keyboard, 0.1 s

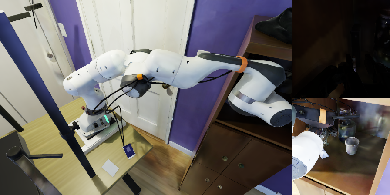R 486 421 606, 21 23 95, 96 12 -24, 29. Camera 811, 0 67 74, 100 0 0

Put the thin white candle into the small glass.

> x3
